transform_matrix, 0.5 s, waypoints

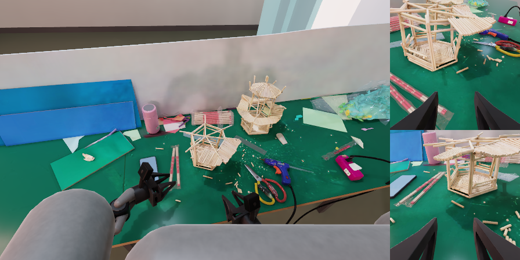R 362 -62 85, 88 45 -14, 44 -89 -11, 39. L 417 145 97, 56 -80 -21, -80 -59 13, 39. Base. Camera 63 59 714, 70 -1 -72, 0 -100 1
right matrix: 0.173 0.443 0.880 0.362 -0.030 -0.890 0.455 -0.062 0.984 -0.105 -0.140 0.085; gripper: 0.039
left matrix: 0.229 -0.798 0.557 0.417 -0.100 -0.588 -0.802 0.145 0.968 0.128 -0.215 0.097; gripper: 0.039
base: 0.000 0.000 0.000

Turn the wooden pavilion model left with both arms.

right matrix: 0.173 0.443 0.880 0.362 -0.032 -0.890 0.455 -0.062 0.984 -0.106 -0.140 0.085
left matrix: 0.228 -0.798 0.557 0.417 -0.101 -0.589 -0.802 0.145 0.968 0.127 -0.215 0.097
base: 0.023 0.011 -0.023
